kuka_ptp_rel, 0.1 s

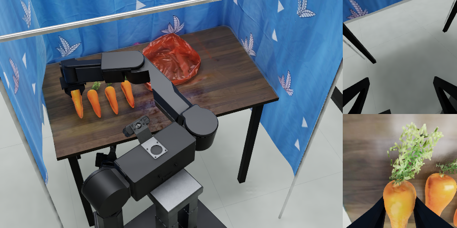R joints -98 0 102 -52 -118 -72 74, 692 -18 54, 3 -1 -100, -37 -93 0, 38. L joints 1 -2 -28 94 -4 -18 -34, 494 -43 -226, 64 -55 -53, -71 -69 -13, 99. Torso joints 200. Base. Camera -553 495 1400, 50 -42 -76, -65 -76 0

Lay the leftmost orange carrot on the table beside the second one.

R: PTP_REL {A1 0.32, A2 -0.13, A3 -0.01, A4 0.52, A5 0.00, A6 0.00, A7 -0.03}
R: GRIP(0.0)
